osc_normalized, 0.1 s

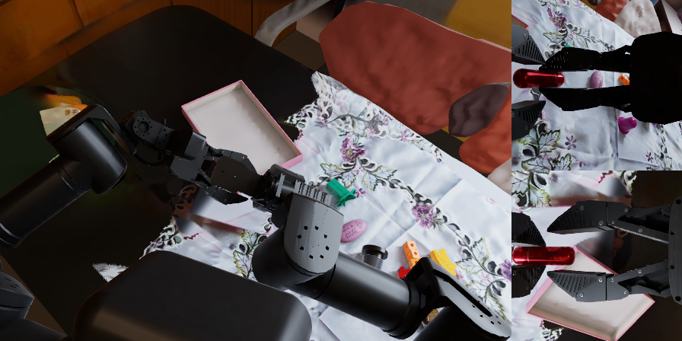R 452 68 123, 43 34 -84, 90 -8 43, 22. L 444 103 135, 23 -73 -64, -90 8 -42, 46. Camera 25 -70 876, 52 19 -83, 34 -94 0

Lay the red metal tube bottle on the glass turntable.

[0.002, 0.002, 0.000, 0.000, 0.000, 0.000, 1.00, -0.004, 0.003, -0.002, 0.000, 0.000, 0.000, 0.15]
